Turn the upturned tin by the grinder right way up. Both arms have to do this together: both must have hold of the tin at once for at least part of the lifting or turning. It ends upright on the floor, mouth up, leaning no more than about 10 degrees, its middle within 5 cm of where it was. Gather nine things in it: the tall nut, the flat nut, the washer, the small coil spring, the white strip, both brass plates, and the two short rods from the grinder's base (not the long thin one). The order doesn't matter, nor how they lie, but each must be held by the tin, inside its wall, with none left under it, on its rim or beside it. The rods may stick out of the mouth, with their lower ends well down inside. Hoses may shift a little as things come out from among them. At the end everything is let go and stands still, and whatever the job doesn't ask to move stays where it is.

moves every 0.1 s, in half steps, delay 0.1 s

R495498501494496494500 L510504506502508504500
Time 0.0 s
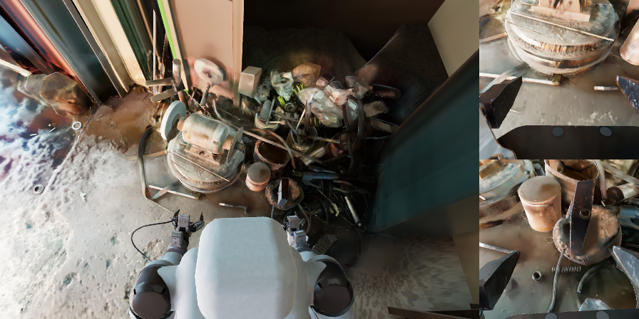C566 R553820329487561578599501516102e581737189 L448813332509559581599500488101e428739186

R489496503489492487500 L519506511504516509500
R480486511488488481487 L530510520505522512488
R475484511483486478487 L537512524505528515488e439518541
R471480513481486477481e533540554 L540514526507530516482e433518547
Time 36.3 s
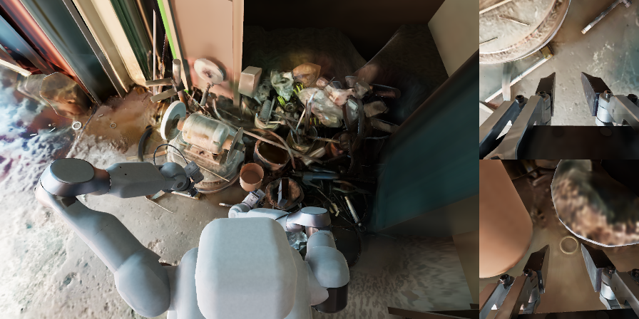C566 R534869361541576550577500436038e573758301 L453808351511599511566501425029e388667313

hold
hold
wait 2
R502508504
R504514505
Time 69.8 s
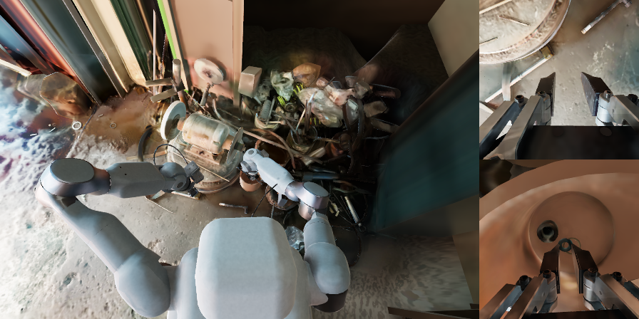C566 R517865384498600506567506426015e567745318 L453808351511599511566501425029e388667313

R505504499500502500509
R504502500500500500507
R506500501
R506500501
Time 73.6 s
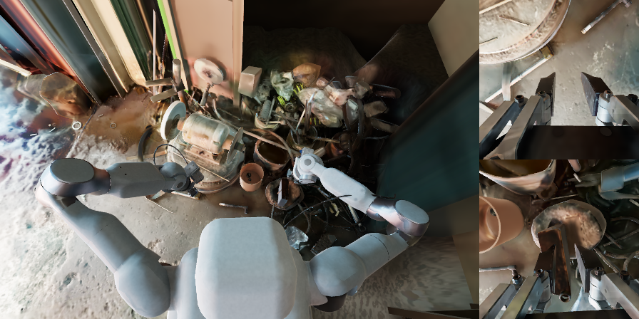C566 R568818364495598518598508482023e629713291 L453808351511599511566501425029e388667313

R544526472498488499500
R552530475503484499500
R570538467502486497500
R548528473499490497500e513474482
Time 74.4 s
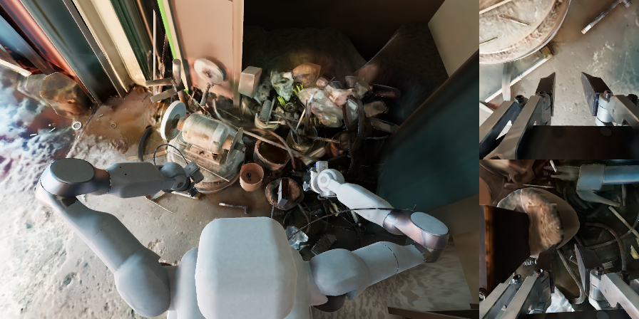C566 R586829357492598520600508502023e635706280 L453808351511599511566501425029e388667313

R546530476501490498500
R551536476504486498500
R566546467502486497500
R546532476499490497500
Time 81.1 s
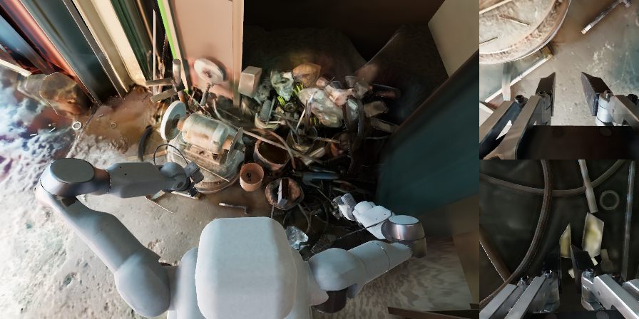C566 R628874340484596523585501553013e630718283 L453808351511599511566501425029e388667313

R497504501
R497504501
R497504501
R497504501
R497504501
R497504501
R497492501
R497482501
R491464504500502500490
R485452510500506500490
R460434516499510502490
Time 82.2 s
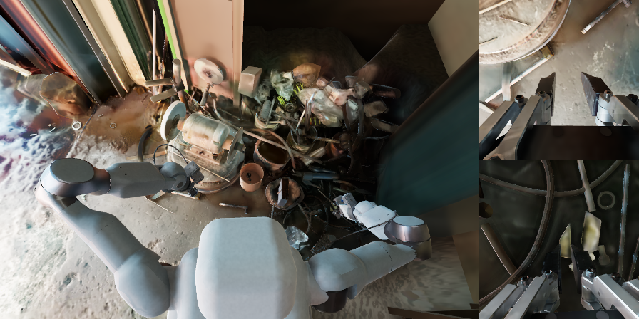C566 R628869340485596523585501552013e632715281 L453808351511599511566501425029e388667313

R443422522498516503490
R422416531500518504490
R412416532500518504490
R404418534497518505490
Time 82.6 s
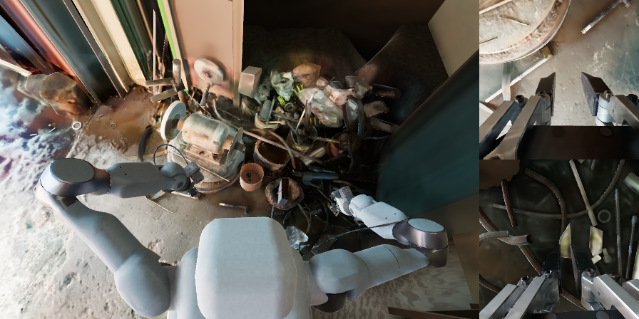C566 R616853343488597522592502539013e636705277 L453808351511599511566501425029e388667313

R404420537497518505490
R402422540500518504490
R406424538500520504490
R403428536498518503490
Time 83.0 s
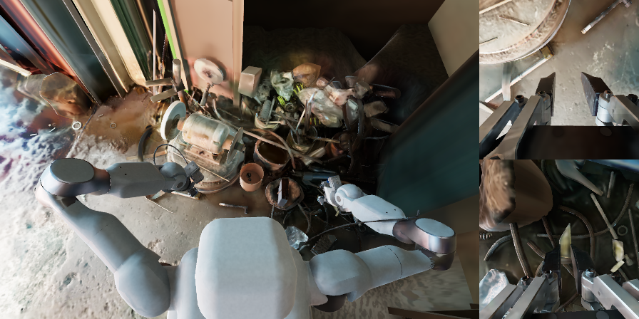C566 R599838349490597521597505523013e637702277 L453808351511599511566501425029e388667313

R402430540498518503490
R395432541500518504490
R400436541498518503490
R412448536498514503490
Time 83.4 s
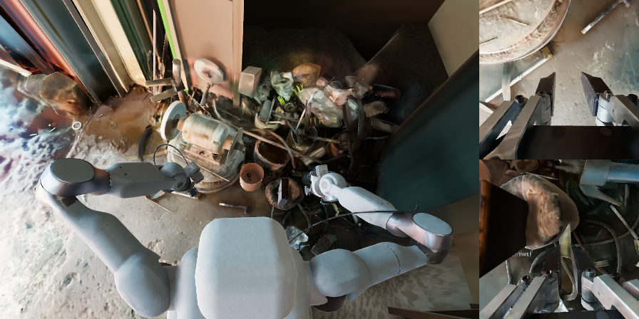C566 R582827354491598520599507509013e635703281 L453808351511599511566501425029e388667313

R425456537501512503490
R435462532501512503490
R456472523501506503490
R456474523502508501490
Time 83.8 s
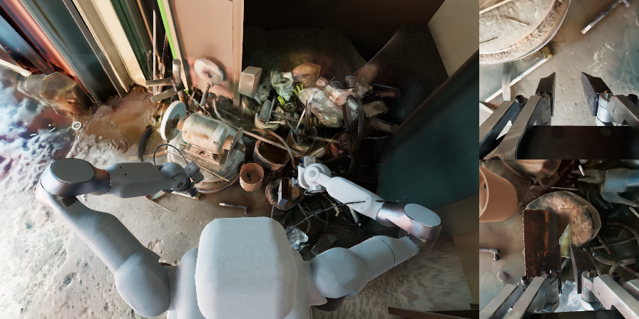C566 R568820359491598519600509500013e631707289 L453808351511599511566501425029e388667313

R448474525500512500490
R426468531499510502490
R456478523499508502490
R457482526501508503490
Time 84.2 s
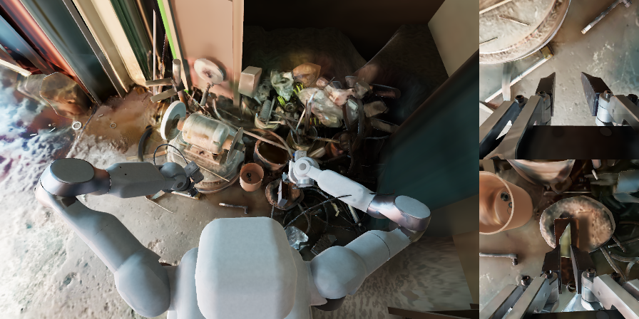C566 R557815363492598518599509492013e627710296 L453808351511599511566501425029e388667313

R451484529500512500490e468506546
R428476537499512502490e460510557
R460484525500508500490
R462494526502510501490
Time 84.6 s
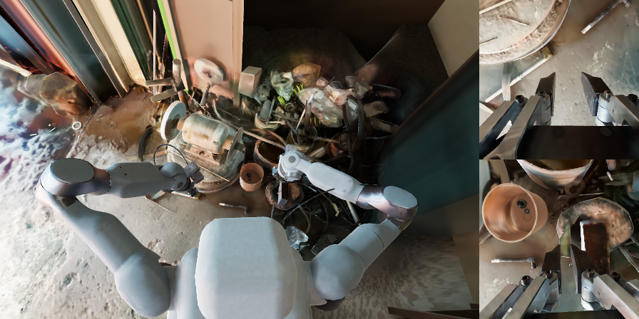C566 R547812367493598517598510485013e621712305 L453808351511599511566501425029e388667313

R448500530499514502490
R425498533498512503490
R438510535499514502490
R441522537499516502490
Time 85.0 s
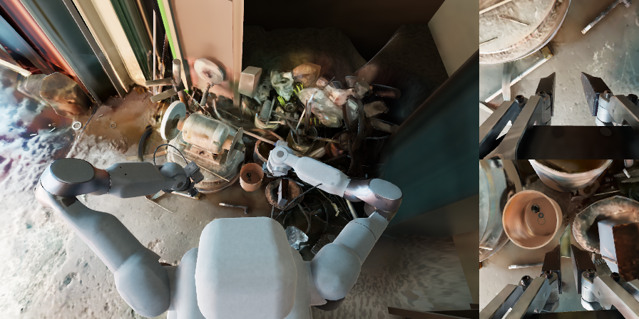C566 R535813372494598517597510476013e612716312 L453808351511599511566501425029e388667313

R447528532497516501490
R454542527497514501490
R464554526497514501490
R468558523497516501490
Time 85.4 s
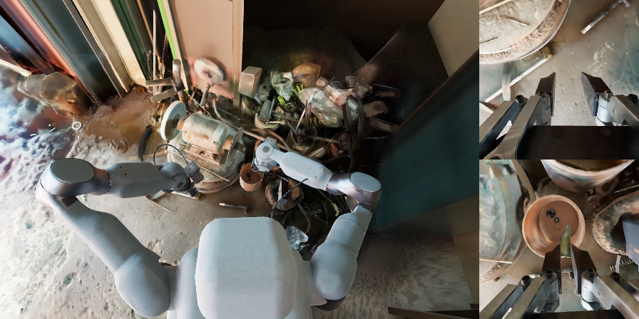C566 R524819378494599516593511466013e601721319 L453808351511599511566501425029e388667313

R477564519497514501490
R485570517497512501490
R494574515497512501490e459546495
R497544510497508501490e475534492
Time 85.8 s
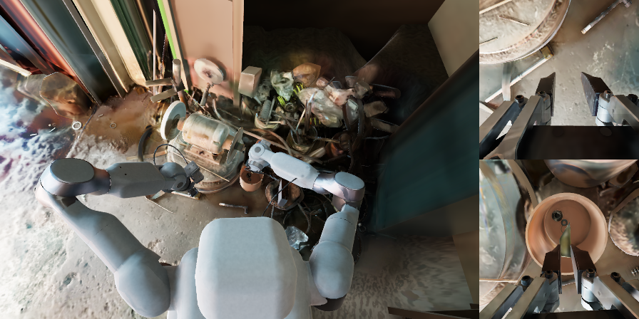C566 R519834383495599515590511457013e591729321 L453808351511599511566501425029e388667313

R497546505
R495558513500504500490
R496574507
R501550503
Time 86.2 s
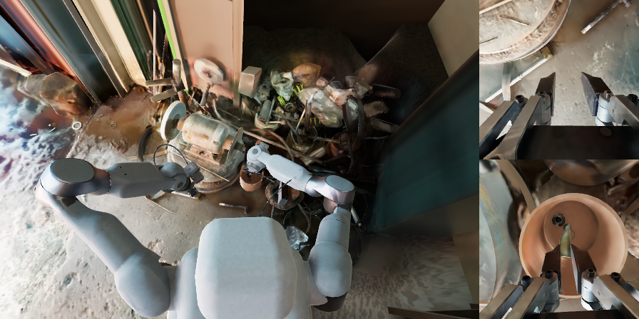C566 R518843384495599515588511455013e586734321 L453808351511599511566501425029e388667313

R504546505
R498548511
R498552503e469528489
R502544504e474526489
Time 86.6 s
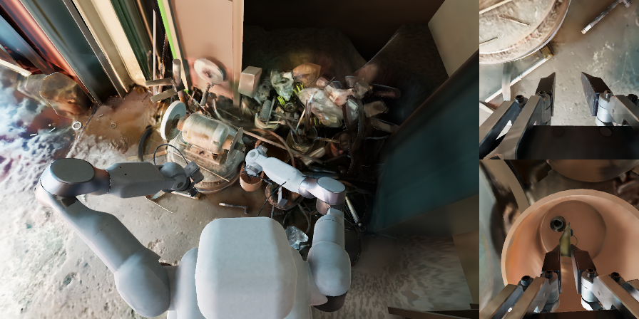C566 R518855385496599515589510455013e580738320 L453808351511599511566501425029e388667313

R499528502
R500520504
R499518506
R499520502
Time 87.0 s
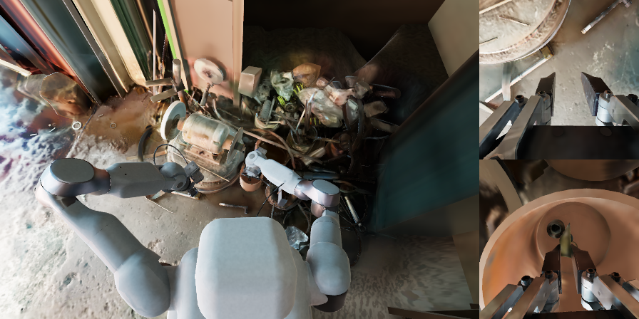C566 R518859386496599514588511454013e577741319 L453808351511599511566501425029e388667313

R500518500
R499516502
R497516501
R497516501
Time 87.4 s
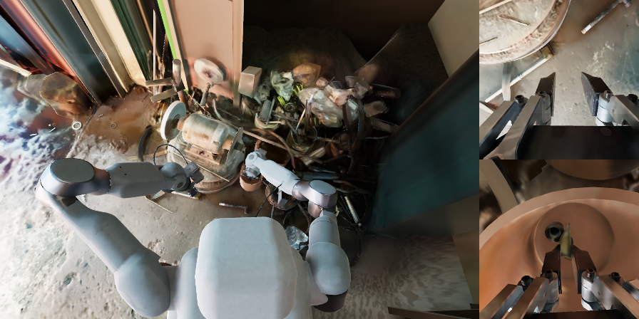C566 R518863386496599514588511454013e574742319 L453808351511599511566501425029e388667313

R497512501
R499506502500502500514
R499502502500502500509
R497500501499500502506
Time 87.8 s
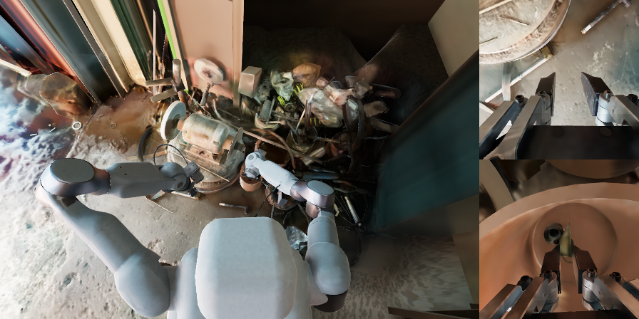C566 R518865386496599514588510453017e573743319 L453808351511599511566501425029e388667313

hold
hold
hold
hold
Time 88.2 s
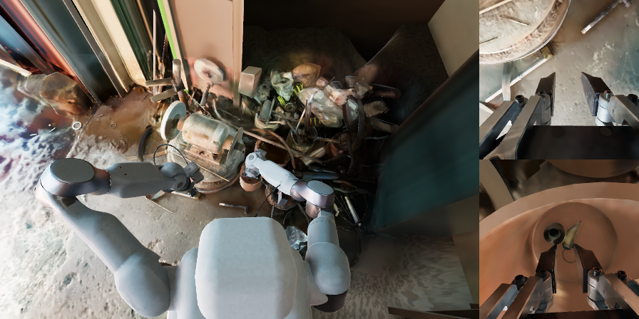C566 R518865386496599514588510453021e573743319 L453808351511599511566501425029e388667313

hold
hold
hold
R501472498
R500444496
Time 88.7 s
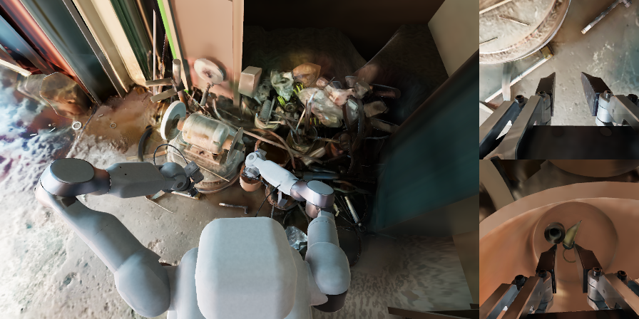C566 R518864386495599513588510453021e574742319 L453808351511599511566501425029e388667313

R501410498
R498392496
R497382494504496500500
R500378493504492500500e554476490
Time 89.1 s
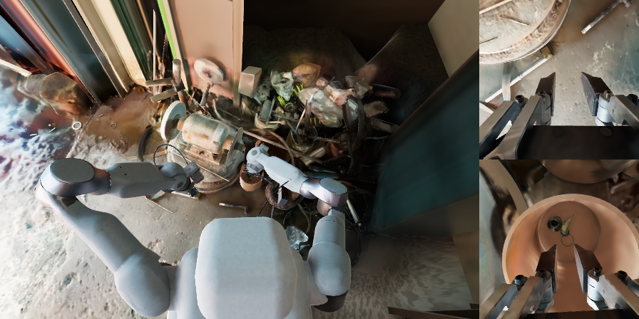C566 R519847384496599513588510453021e584737319 L453808351511599511566501425029e388667313

R508380486504486500500e556476487
R519384483504484500500
R543400474504482498500
R557408473505480499500
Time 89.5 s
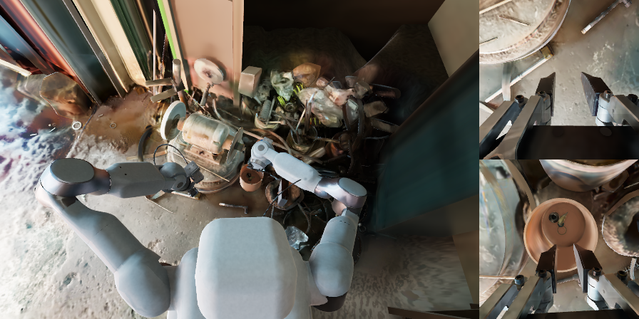C566 R523824381496599515592510461021e596731317 L453808351511599511566501425029e388667313

R565440471505482499512
R563464474504484498512
R560476472503486499508
R540484484503492499500
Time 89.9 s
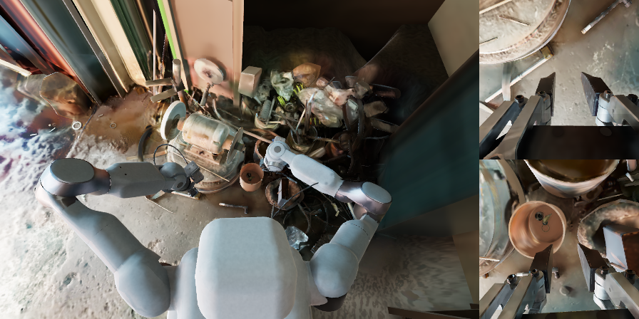C566 R536813376495598517596510473031e610723310 L453808351511599511566501425029e388667313

R542496483501492498500e535470479
R553504477501488498500e543466470
R580506475502490497500
R549504480501492498500
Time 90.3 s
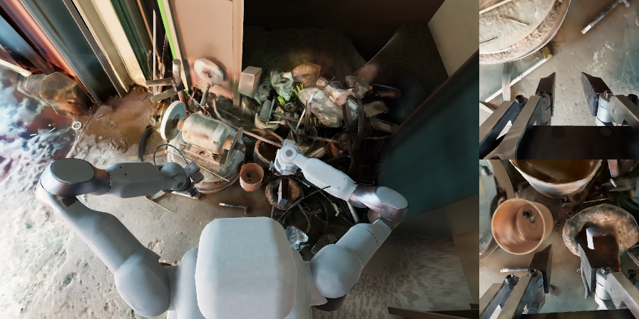C566 R547812373494598518597510480031e618718304 L453808351511599511566501425029e388667313

R545512478501492498500
R554518476503488499500
R575524470502490497500
R549516475499492497500
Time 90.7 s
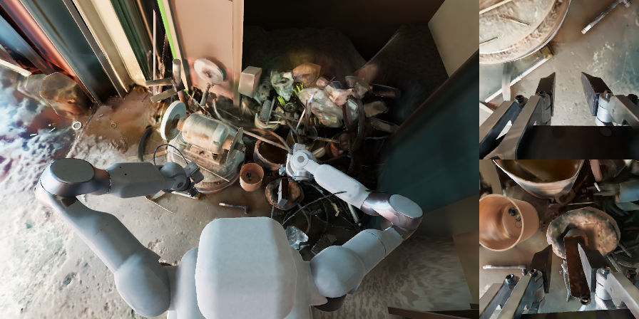C566 R560814369493598520599509488031e626714296 L453808351511599511566501425029e388667313

R545520478499492497500
R554526478503490499500
R573534471501490498500e527468462
R551524476499492497500e517472480
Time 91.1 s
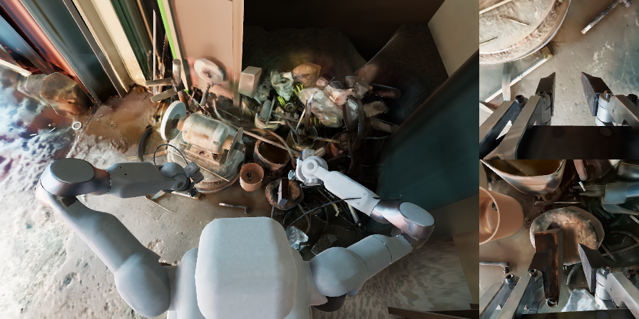C566 R569818366492597521599509494032e630711289 L453808351511599511566501425029e388667313

R551522481500492496500
R555526481501490498500
R572538472499490497500
R552530479499494497500
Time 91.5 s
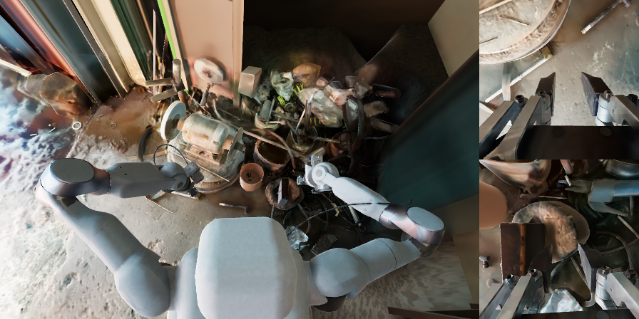C566 R579823362492597522600508502032e633706285 L453808351511599511566501425029e388667313

R549530480499494497500
R556534479501490498500e509480484
R573542471502490497500e510478483
R554528483502494497500
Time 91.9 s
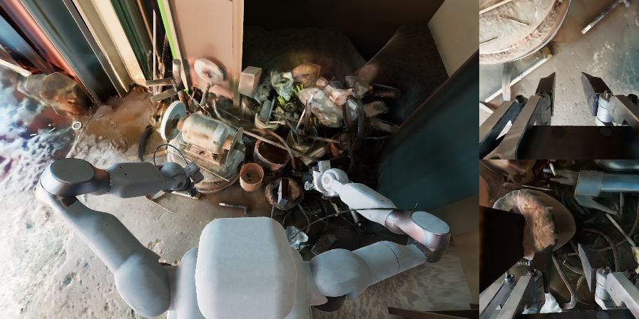C566 R589829359491597522599507509032e635704281 L453808351511599511566501425029e388667313

R549528484501494498500
R555534486501490498500
R572544475500490496500
R552532482502494497500
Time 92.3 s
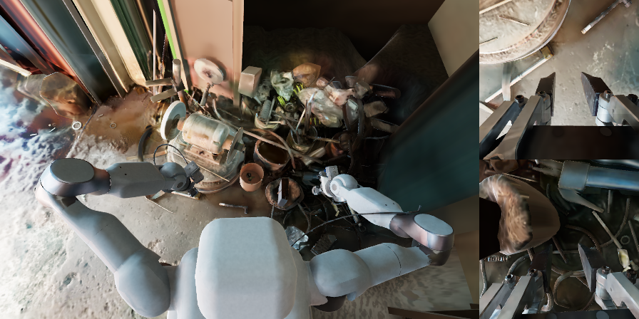C566 R601837356490597523598506518032e636702278 L453808351511599511566501425029e388667313

R549534480501494498500
R552540482501490498500
R567548476500490496500
R548534482499494497500
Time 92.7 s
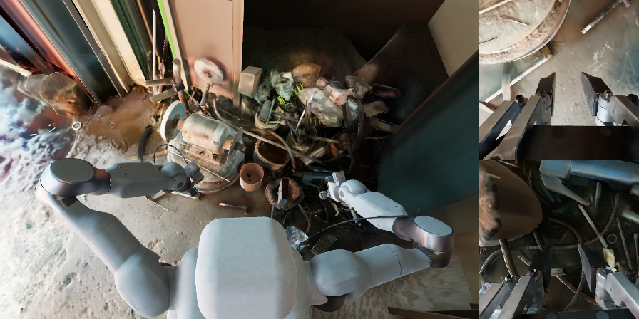C566 R609843353489597524597505523032e636703277 L453808351511599511566501425029e388667313

R545536482499492497500
R550544485504488498500
R561552478502490497500
R547538479499494497500
